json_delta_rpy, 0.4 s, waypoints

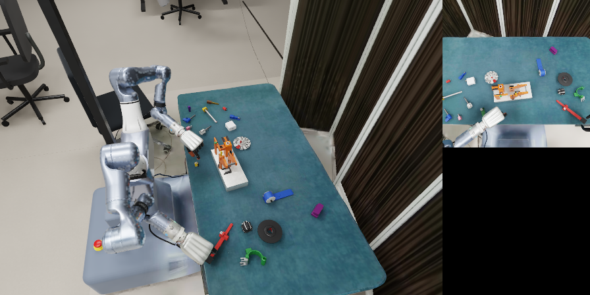R 231 -421 98, 37 43 -82, 75 -66 0, 47, tips -24 92 114, -39 131 134, -34 78 77, -48 82 64, -65 80 58. L 255 75 66, 8 -26 -96, 53 -81 26, 32, tips -5 97 118, 12 121 146, 13 82 71, 32 78 72, 49 80 66. Camera 225 -829 1142, 12 65 -75, 98 -19 -1

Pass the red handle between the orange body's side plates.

{"right": {"position": {"x": -0.2, "y": -0.3, "z": 0.0}, "grip": 0.44, "thumb": {"thumb_x": -0.1, "thumb_y": -0.2, "thumb_z": 0.2}, "index": {"index_x": 0.0, "index_y": 0.5, "index_z": 0.1}}, "left": {"position": {"x": 2.6, "y": -2.2, "z": -8.0}, "rotation": {"roll": -9.7, "pitch": 20.3, "yaw": 16.7}, "grip": 0.38, "thumb": {"thumb_x": 0.0, "thumb_y": -0.2, "thumb_z": 0.3}, "index": {"index_x": 0.0, "index_y": 1.3, "index_z": 0.3}}}
